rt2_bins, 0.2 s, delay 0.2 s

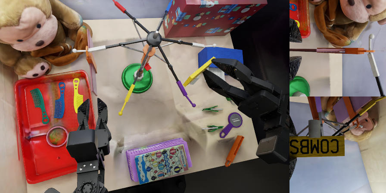R 434 -107 380, 72 69 -12, 28 -12 95, 35. L 410 201 227, 85 -3 -52, -4 -100 0, 22. Camera 325 142 731, 16 -19 -97, -15 -97 17

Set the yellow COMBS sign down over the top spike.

0 149 151 147 121 108 146 255 128 128 128 128 128 128 194
